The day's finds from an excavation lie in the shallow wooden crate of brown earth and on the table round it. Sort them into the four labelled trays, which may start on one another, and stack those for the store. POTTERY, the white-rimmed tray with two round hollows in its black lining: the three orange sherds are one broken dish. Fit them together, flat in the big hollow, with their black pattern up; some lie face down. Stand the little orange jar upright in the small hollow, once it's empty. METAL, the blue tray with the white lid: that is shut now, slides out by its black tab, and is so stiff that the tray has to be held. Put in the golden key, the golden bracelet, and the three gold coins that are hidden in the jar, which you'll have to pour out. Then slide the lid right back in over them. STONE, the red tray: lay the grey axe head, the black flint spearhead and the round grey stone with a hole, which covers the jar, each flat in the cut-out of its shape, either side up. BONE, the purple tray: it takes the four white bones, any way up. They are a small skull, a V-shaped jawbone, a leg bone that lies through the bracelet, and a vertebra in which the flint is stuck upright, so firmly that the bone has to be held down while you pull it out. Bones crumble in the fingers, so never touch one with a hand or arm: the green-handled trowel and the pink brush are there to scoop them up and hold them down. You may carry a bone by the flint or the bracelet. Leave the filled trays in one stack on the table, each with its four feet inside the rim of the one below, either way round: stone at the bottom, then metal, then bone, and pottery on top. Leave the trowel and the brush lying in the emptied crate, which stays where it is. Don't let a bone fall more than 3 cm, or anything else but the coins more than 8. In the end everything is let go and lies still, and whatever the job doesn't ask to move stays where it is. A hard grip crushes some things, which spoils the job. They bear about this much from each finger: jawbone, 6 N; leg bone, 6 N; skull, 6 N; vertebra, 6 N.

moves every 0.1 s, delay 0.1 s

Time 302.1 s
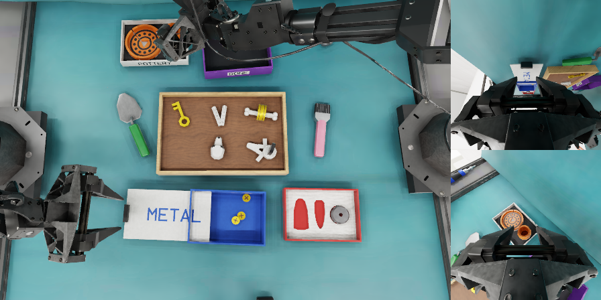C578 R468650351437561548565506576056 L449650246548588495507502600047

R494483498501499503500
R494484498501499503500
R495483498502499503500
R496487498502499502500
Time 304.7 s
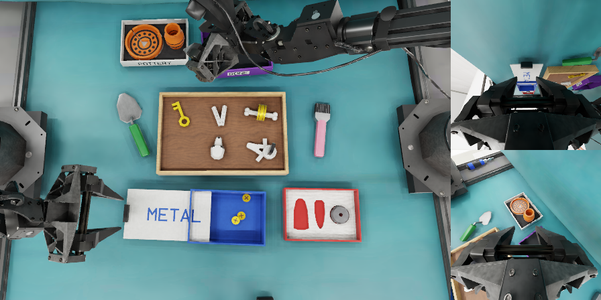C578 R483644336431561538550502586051 L449650246548588495507502600047

R531514476498494494500
R535514470497492494500
R527514477498494495500
R528514477498495495500
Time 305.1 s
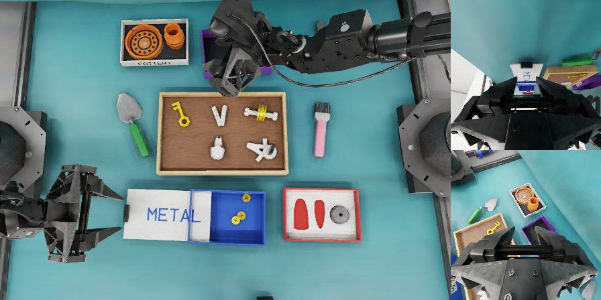C578 R490645329430564533544502590051 L449650246548588495507502600047

R532516474498494494500
R536515470497492494500
R528515478497494495500
R529516478498495495500
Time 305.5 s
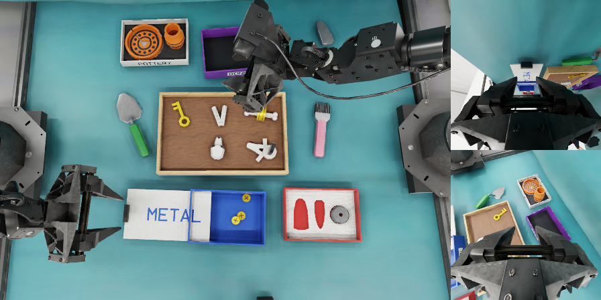C578 R499645320430566526536501593051 L449650246548588495507502600047

R532517477498494494500
R534517474498493494500
R529518478497494494500
R525519482497495494500
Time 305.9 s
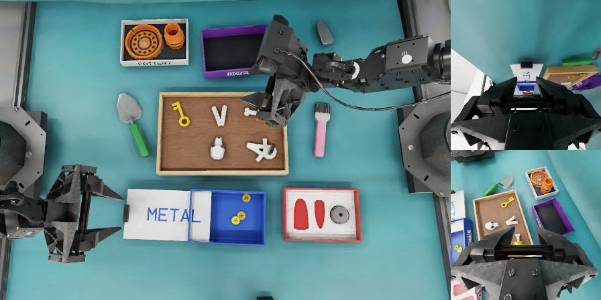C578 R508646312429568519528502596051 L449650246548588495507502600047

R522519485498496494500
R521520487498496493500
R518519488498497494500
R517518491498498494500
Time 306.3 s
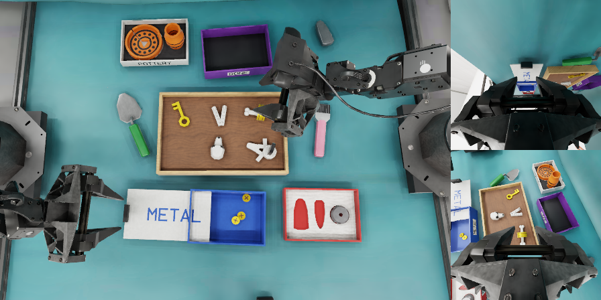C578 R512647308430570515523502597051 L449650246548588495507502600047

R515518492498498494500
R513517494498499494500
R513519495498498494500
R513520495498498493500
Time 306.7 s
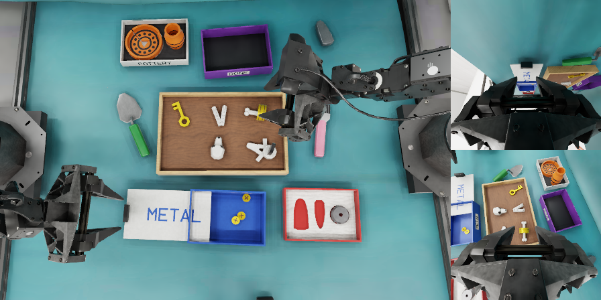C578 R515648305431571513520502598051 L449650246548588495507502600047

R514522496497497492500
R512519499498499493500
R511517501498501494500
R509516502498502494500
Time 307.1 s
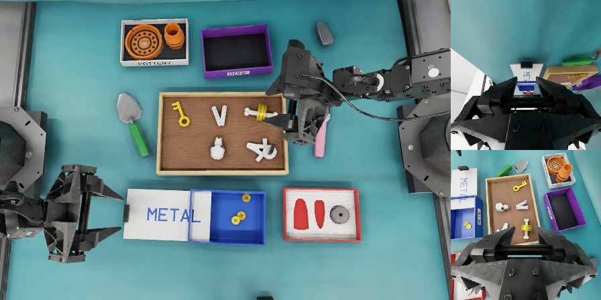C578 R516649303431572509515503599051 L449650246548588495507502600047

R509516502498502494500
R509515502499502495500
R509515502498502494500
R508514502499502495500
